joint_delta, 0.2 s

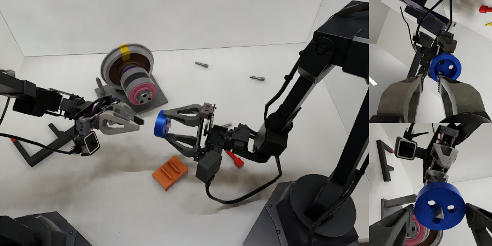R joints 36 14 72 -29 -86 -74, 213 -13 222, 43 90 0, 23 -11 97, 61. L joints -7 22 39 -73 99 -58, 218 57 237, -44 -90 0, 78 -38 -50, 21. Camera -119 -3 715, 56 -8 -83, -15 -99 -1

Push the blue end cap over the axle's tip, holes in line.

R500500500500500500459 L515504489513508496501
